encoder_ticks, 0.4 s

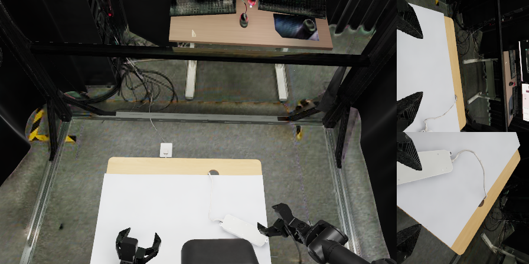R joints -14 -62 60 -91 -42 4 7, 379 -257 118, 49 46 -74, 70 -71 2, 95. L joints 58 9 6 -143 4 25 -6, 279 234 275, 82 -12 -56, -16 -99 -3, 95. Camera 22 42 1494, 49 -1 -87, 1 -100 1
1888,1345,2734,1017,1567,2093,2126,95,2705,2147,2116,416,2096,2332,1982,95

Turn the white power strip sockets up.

1857,1346,2772,988,1647,2143,2184,95,2705,2147,2116,416,2096,2332,1982,95
